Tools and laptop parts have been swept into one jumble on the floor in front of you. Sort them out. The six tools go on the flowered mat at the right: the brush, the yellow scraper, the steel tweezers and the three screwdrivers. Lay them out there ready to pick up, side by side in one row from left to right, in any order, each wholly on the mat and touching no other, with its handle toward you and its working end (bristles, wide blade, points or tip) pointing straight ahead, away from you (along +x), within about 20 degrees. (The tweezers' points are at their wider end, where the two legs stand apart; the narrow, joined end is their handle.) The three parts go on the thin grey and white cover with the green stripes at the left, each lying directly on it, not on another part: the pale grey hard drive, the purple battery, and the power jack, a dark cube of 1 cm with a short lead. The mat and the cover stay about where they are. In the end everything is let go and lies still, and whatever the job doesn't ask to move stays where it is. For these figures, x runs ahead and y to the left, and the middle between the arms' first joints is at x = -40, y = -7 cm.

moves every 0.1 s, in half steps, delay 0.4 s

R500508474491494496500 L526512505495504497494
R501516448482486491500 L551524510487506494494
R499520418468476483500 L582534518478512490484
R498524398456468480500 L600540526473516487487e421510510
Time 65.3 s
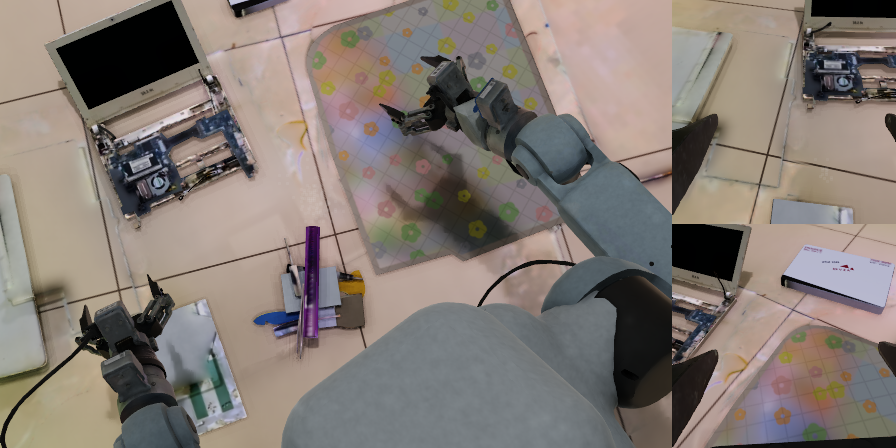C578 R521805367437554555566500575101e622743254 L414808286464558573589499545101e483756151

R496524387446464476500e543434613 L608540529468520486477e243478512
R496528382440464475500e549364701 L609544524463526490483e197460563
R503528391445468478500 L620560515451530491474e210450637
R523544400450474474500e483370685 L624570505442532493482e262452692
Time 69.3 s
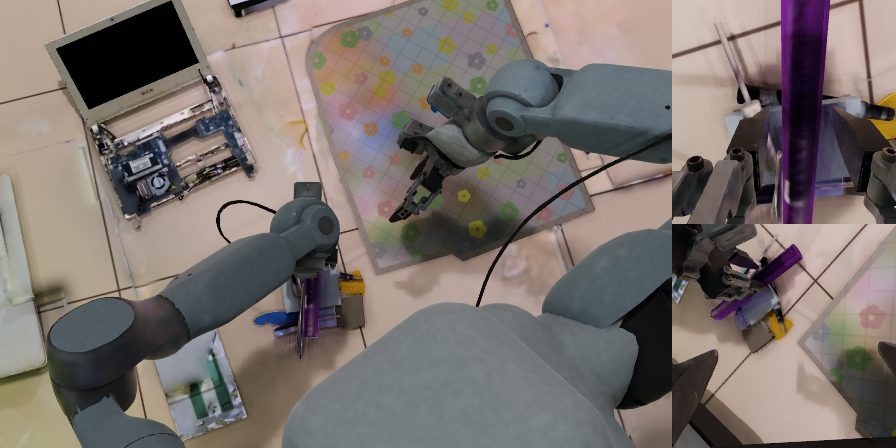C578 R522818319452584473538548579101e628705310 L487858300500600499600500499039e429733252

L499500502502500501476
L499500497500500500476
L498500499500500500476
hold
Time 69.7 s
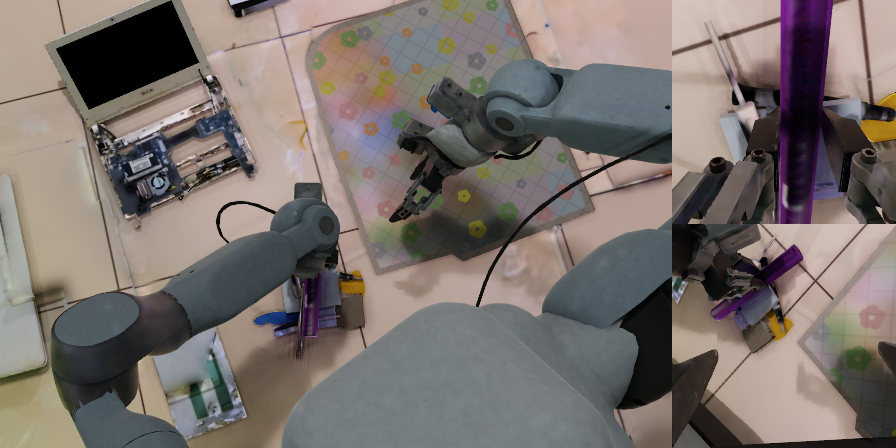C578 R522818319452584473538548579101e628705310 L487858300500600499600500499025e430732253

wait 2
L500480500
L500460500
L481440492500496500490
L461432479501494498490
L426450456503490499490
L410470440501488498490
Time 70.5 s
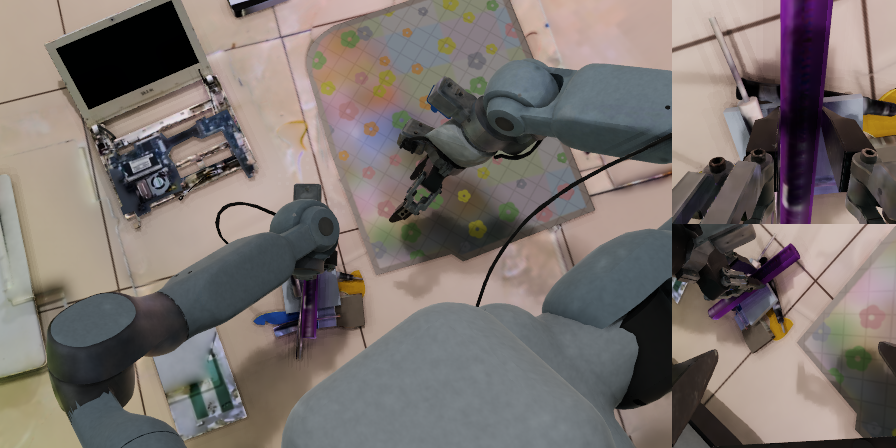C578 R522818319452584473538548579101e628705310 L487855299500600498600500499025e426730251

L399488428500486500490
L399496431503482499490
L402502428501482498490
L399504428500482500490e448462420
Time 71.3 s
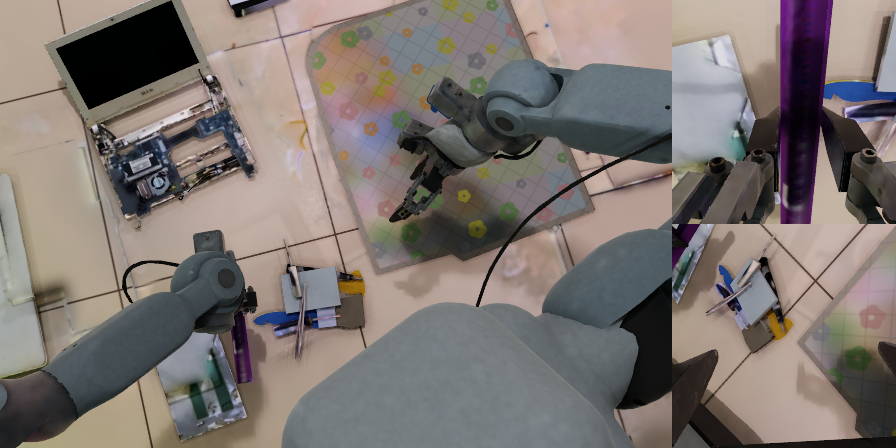C578 R522818319452584473538548579101e628705310 L450846276500600500598500520025e400717224

L426548453502486501490
L453568469499490502490
L485562483
L491548496
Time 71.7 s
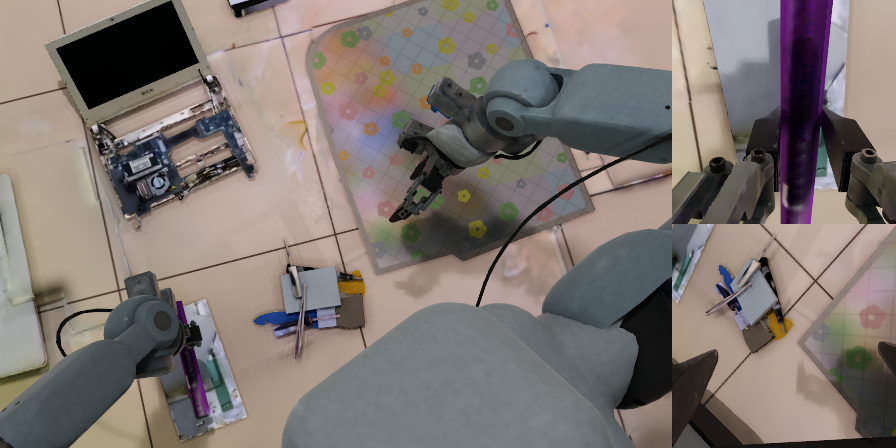C578 R522818319452584473538548579101e628705310 L429849262501600500595499532025e394712210

L499532502
L500522500
L500512500
L501504503
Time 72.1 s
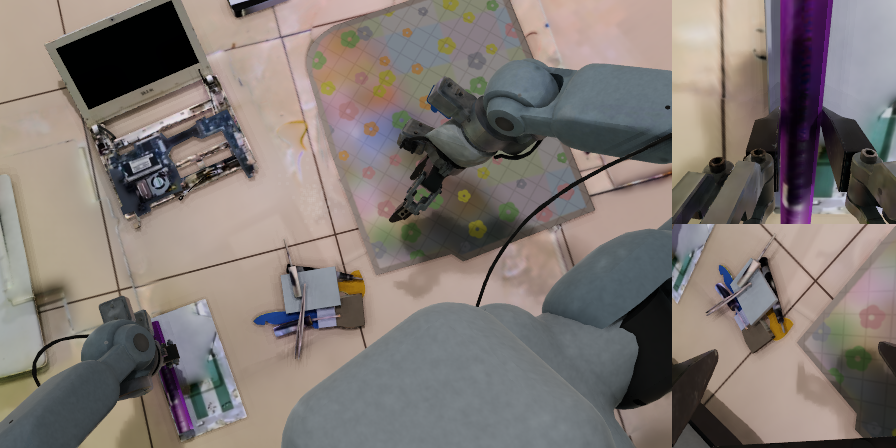C578 R522818319452584473538548579101e628705310 L423860258500600500593500536025e395715207

hold
hold
R477514487504508498490 L502502501501500498514
R454528475507518493490 L502502501501500498508
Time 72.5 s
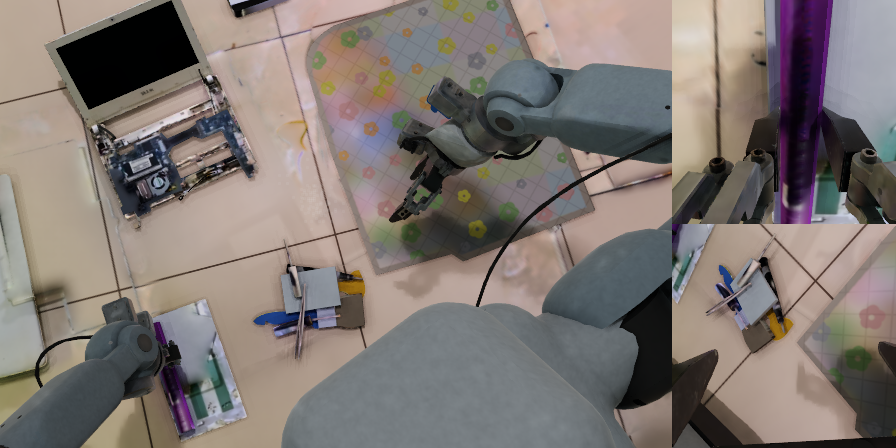C578 R522818319452584473538548579101e627706309 L423863258500600500593500536025e396717208

R418538439509530489472 L498472499500500500506
R401544432514540483477e456606483 L498444499
R390546420513546477460e425640476 L513410509519504489522
R387550420513552473471e390668460 L532388514537508477522
R382552417512556472464e352684438 L552382508549512465540
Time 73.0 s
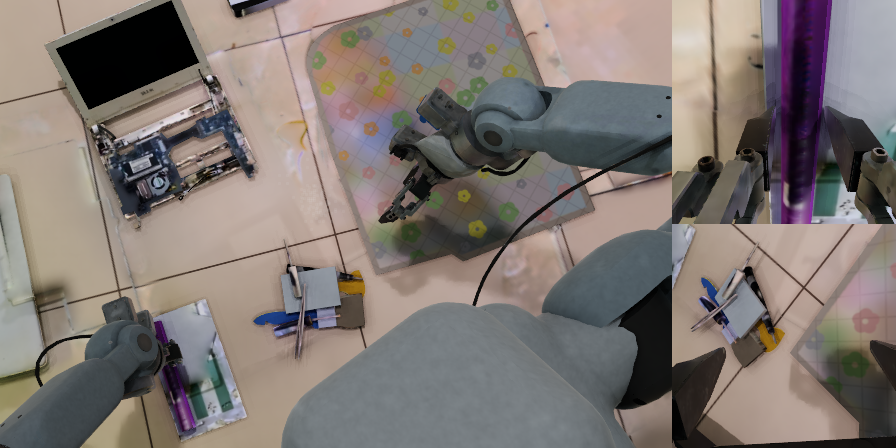C578 R516826318456589486554539575086e624715307 L423861258500600500593500536032e395714205

R380554413508556469477e319676418 L571384516561520459540
R392562424503550471487e314638415 L571396509555522460540
R407566441502540475500 L567406508549524463523
R453568473502526482500 L548428510535518476510
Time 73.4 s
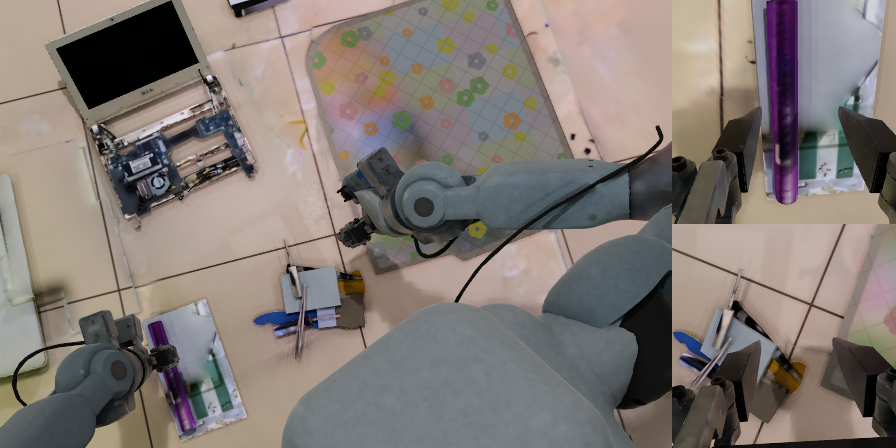C578 R497836307472595510582519554040e606740300 L427840261515596524594478528061e391703189

R478564483499512490500 L529452503522510486500e510496466
R502540501502506494500 L519476501510506492500e508502481
R497510498 L504492501
R496498499
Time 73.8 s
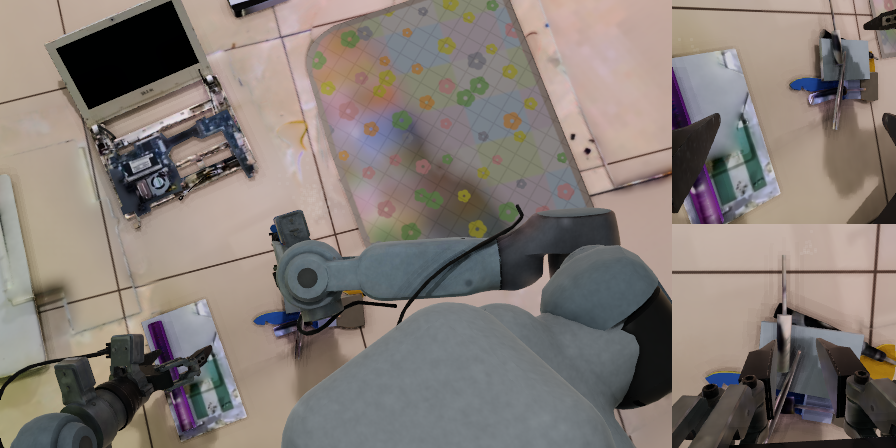C578 R478848294492598516596503527027e577763287 L441821264543575550587450500101e393695171

R495498497
R495498497
R495498497
R497500498
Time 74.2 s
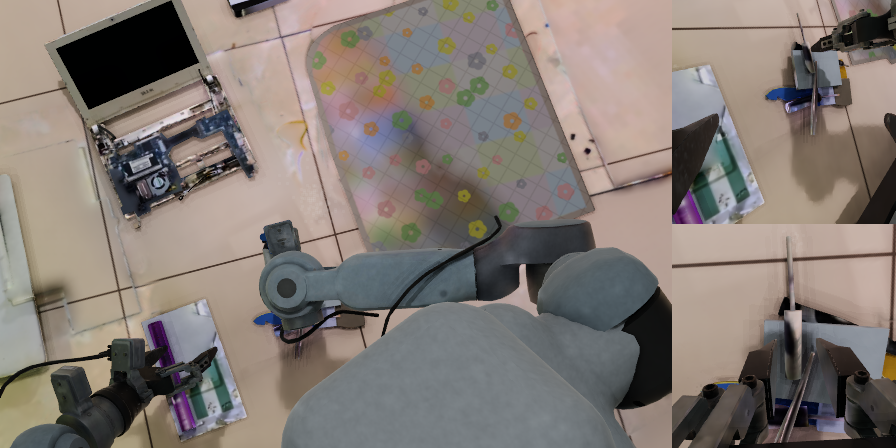C578 R479853295496598517597500525027e572764284 L443818264547571552585447495101e394695168

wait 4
R500506500
R500512500
R503510499
R503512499
R501514498e496496517
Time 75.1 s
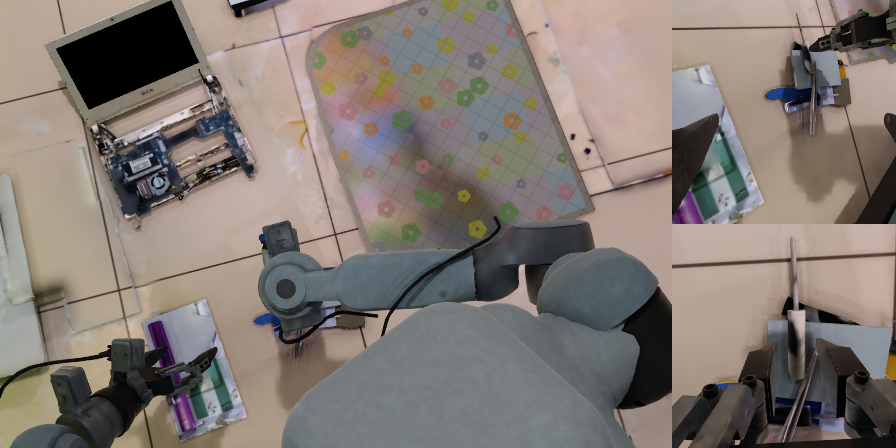C578 R478854295495598517597501525027e572765284 L443818264547571552585447495101e394695168

R503512499e496494521
R503510507
R504514505
R505510503
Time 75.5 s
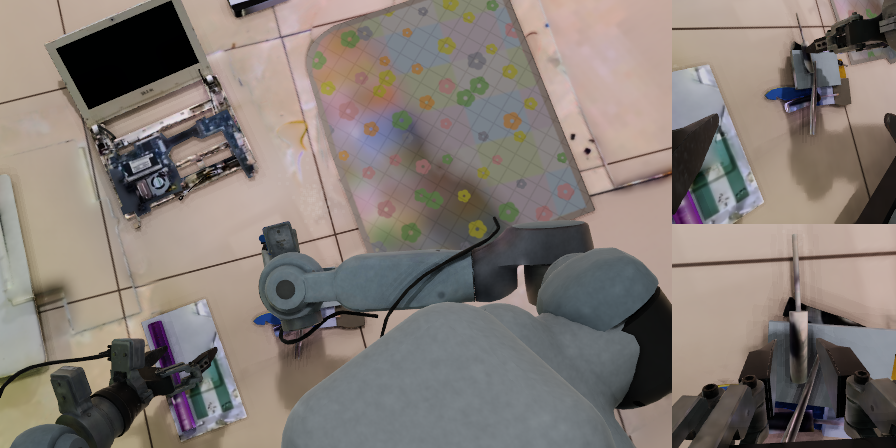C578 R478856294495598517597501524027e571764285 L443818264547571552585447495101e394695168

R502510504
R499514502
R502510501e493494517
R502508501e494494520
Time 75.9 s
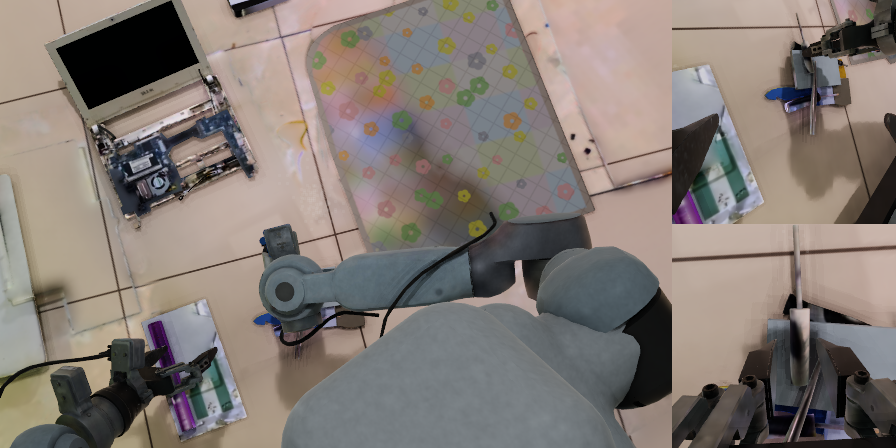C578 R478858294495598517597500525027e570764287 L443818264547571552585447495101e394695168

R502510508
R504508505500500500473
R505502503500500500473
R503500502500500500484
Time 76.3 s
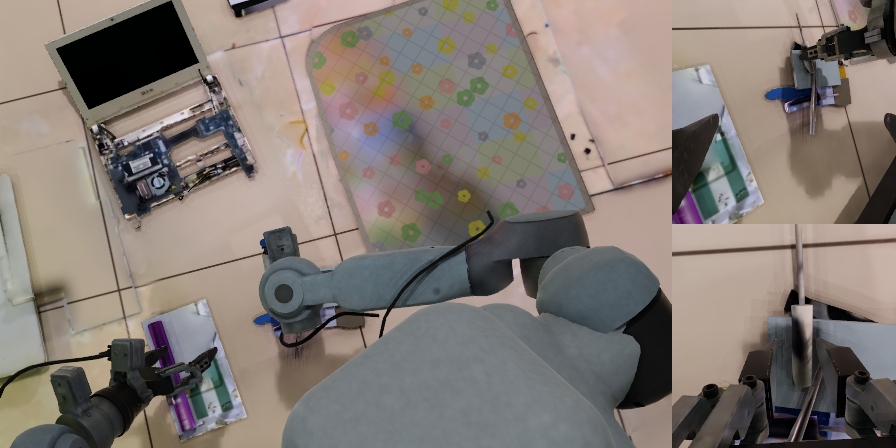C578 R478860294495598517597501525027e570764288 L443818264547571552585447495101e394695168

R503500502499500497488
R503500502498500499488
R501500503500500500488
hold
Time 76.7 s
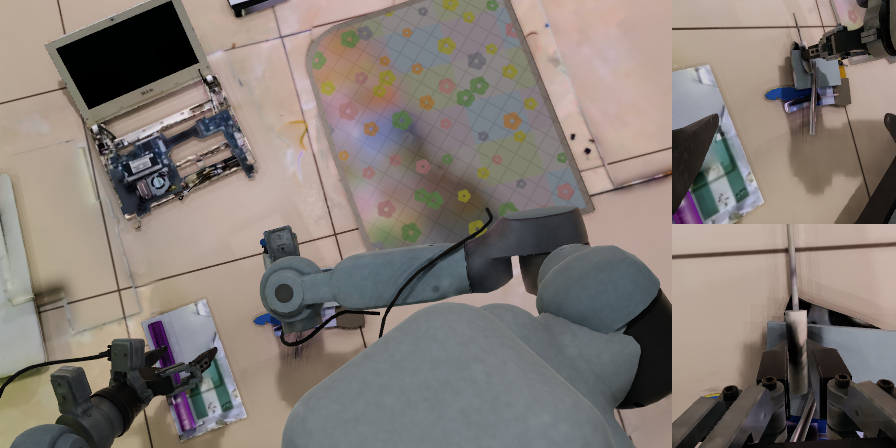C578 R478861294495598517597501525013e570763288 L443818264547571552585447495101e394695168

hold
hold
hold
R502482501
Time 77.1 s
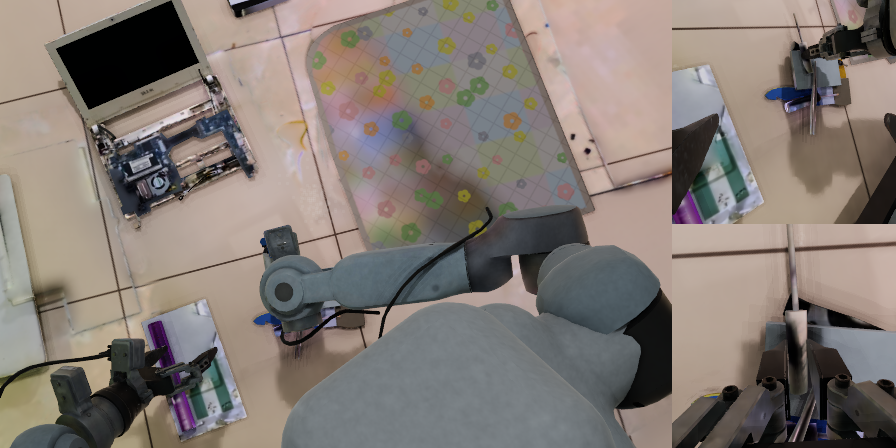C578 R478861294495598517597501525013e570763289 L443818264547571552585447495101e394695168

R502464501
R504442508499498502490
R515428517499494502490
R547442545501488503490
R569462563499482504490
R588484573501480503490
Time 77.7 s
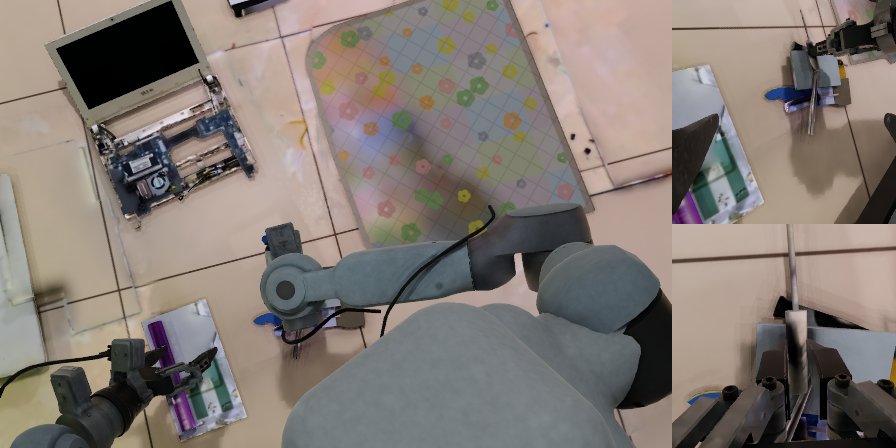C578 R481854296497599517597499525013e575761292 L443818264547571552585447495101e394695168

R584492568501476503490
R587500565499476502490
R587502567500478500490
R586516566500478500490
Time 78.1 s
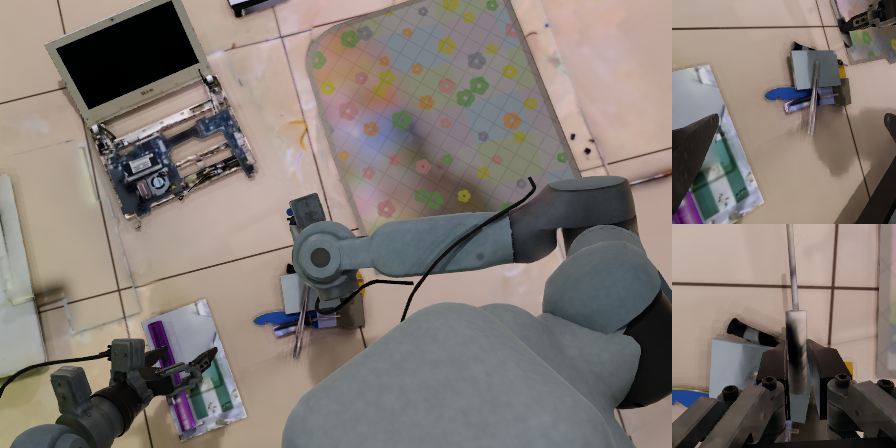C578 R495848308494598517593500536013e587754299 L443818264547571552585447495101e394695168

R581530563500480500490
R561552543499486497490
R536564522499492497490
R512556503e482504512
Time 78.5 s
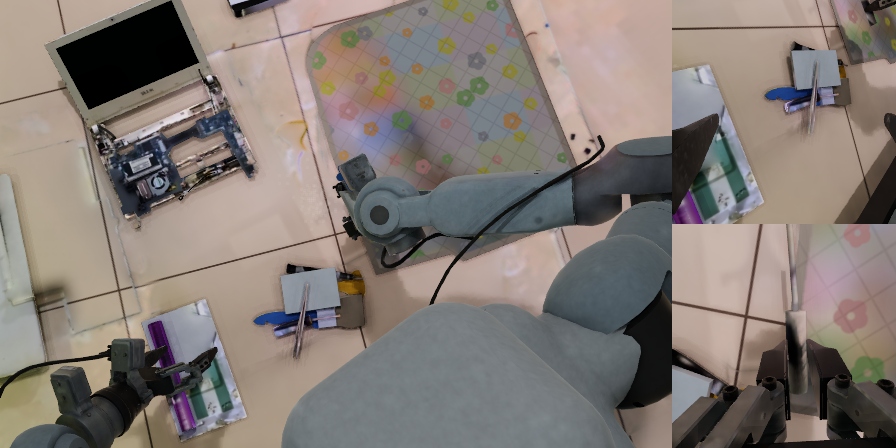C578 R512849321490598515586501552013e602742306 L443818264547571552585447495101e394695168

R506544499e481504514
R499528502
R499522497
R498512499
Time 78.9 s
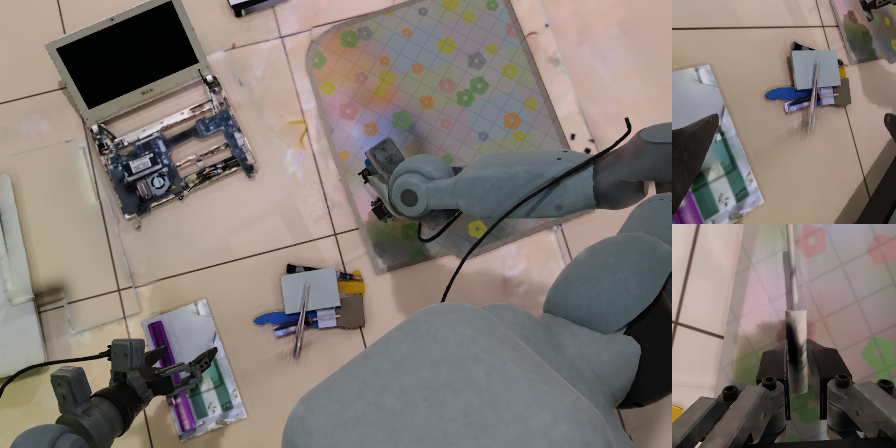C578 R521860327490598514582500557013e606737308 L443818264547571552585447495101e394695168

R497504498
R497502498
hold
hold
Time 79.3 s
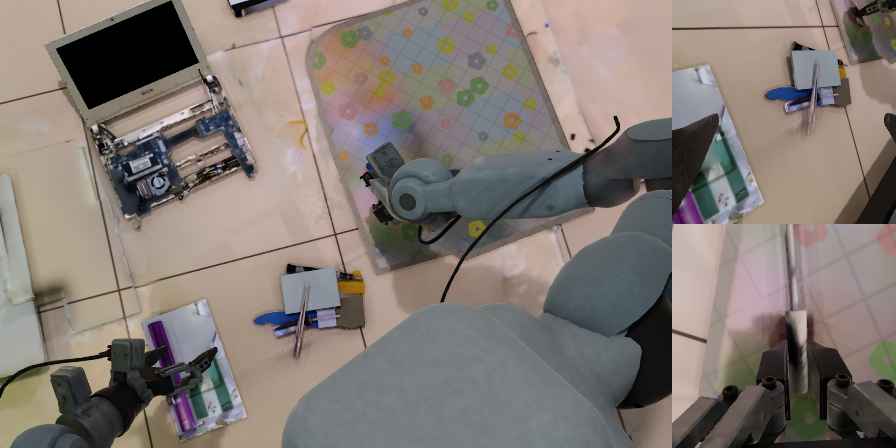C578 R521864328490599514582500557013e604738309 L443818264547571552585447495101e394695168

R497502498
hold
hold
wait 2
R500500500500500500514
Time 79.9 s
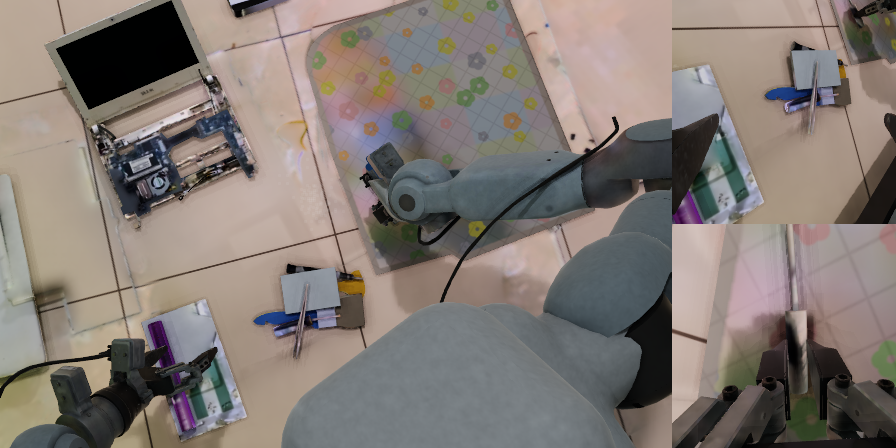C578 R521864327490599514582500557013e603738309 L443818264547571552585447495101e394695168

R500500500500500500511
R500500500500500500508
hold
hold
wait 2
